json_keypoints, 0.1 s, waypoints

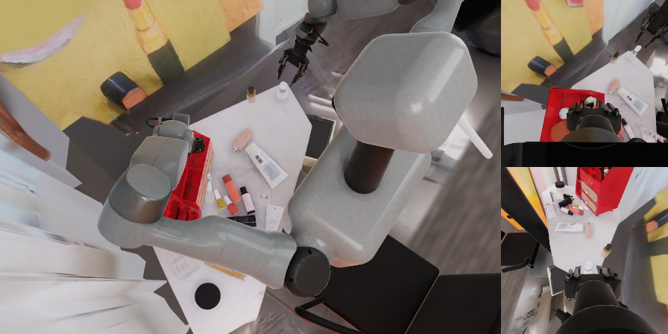R 363 -343 112, 1 51 -86, 100 0 1, 52. L 456 53 202, 18 -29 -94, -87 -49 -1, 39. Camera 59 294 1422, 16 -22 -96, -81 -59 0
{"right": {"points": [362.2, -403.5, 214.9, 327.1, -342.5, 111.3, 399.0, -342.6, 111.8]}, "left": {"points": [434.7, 87.3, 314.6, 430.2, 38.3, 201.3, 481.5, 67.3, 202.0]}}

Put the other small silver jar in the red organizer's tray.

{"right": {"points": [362.0, -399.7, 204.2, 326.2, -338.9, 100.6, 397.9, -338.9, 100.7]}, "left": {"points": [432.4, 88.1, 305.1, 444.6, 48.3, 192.2, 462.0, 58.2, 192.3]}}
